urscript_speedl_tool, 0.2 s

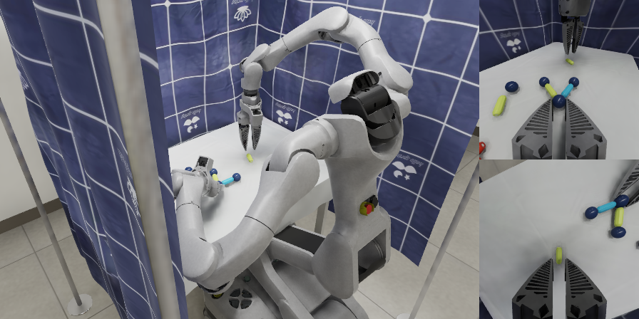R 42 824 1301, 0 100 1, -96 0 -27, 30. L -85 863 1087, 25 62 75, 95 0 -31, 31. Camera 889, 0 56 83, 100 0 0

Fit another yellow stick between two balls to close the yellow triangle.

speedl(in_tool([0.000, 0.001, 0.001, 0.00, 0.00, 0.00]), a=5) # right
rq_move(190) # right
speedl(in_tool([0.000, 0.000, 0.000, 0.00, 0.00, 0.00]), a=5) # left
rq_move(204) # left
